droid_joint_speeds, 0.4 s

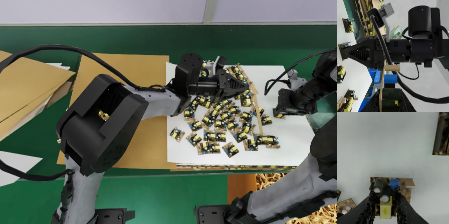R joints -36 110 85 -59 -3 -22, 319 -425 24, 12 -2 -99, -25 -97 0, 23. L joints -40 127 79 46 54 -79, 341 -255 130, -8 -100 -1, -15 0 99, 16. Camera 45 -18 523, 49 -2 -87, -3 -100 1

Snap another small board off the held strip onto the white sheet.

[0.00, -0.01, 0.04, -0.05, 0.00, 0.00, 1.00, 0.00, 0.00, 0.00, 0.00, 0.00, 0.00, 1.00]
